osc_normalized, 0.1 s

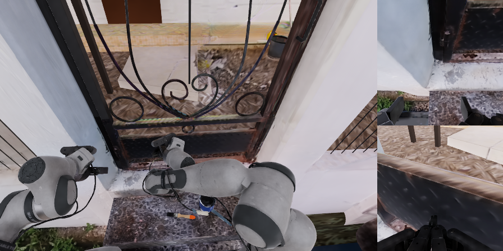R 525 94 336, 72 43 -55, 50 -87 -3, 0. L 351 365 404, 49 0 -87, 0 -100 0, 89. Camera -83 -32 1122, 70 -5 -71, -6 -100 0

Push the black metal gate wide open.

[0.021, -0.001, 0.001, 0.000, 0.000, 0.000, 1.00, 0.000, 0.000, 0.000, 0.000, 0.000, 0.000, -1.00]
